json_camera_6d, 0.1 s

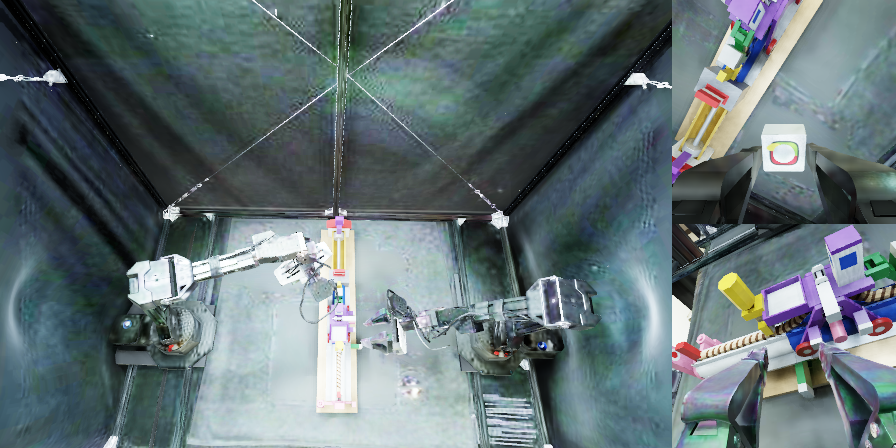R 94 303 1053, -92 25 29, 5 -66 75, 38. L -89 135 1041, -2 43 90, -83 49 -26, 36. Camera 1216, 2 -45 -89
{"right": {"position": [0.094, 0.303, 1.053], "rotation": [-0.380, -0.708, -0.595, 0.054, -0.659, 0.750], "gripper": 0.038}, "left": {"position": [-0.089, 0.135, 1.041], "rotation": [0.552, 0.756, -0.351, -0.833, 0.490, -0.257], "gripper": 0.036}}

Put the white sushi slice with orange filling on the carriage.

{"right": {"position": [0.094, 0.302, 1.053], "rotation": [-0.381, -0.707, -0.596, 0.054, -0.660, 0.749], "gripper": 0.038}, "left": {"position": [-0.078, 0.147, 1.035], "rotation": [0.508, 0.781, -0.364, -0.861, 0.449, -0.239], "gripper": 0.000}}
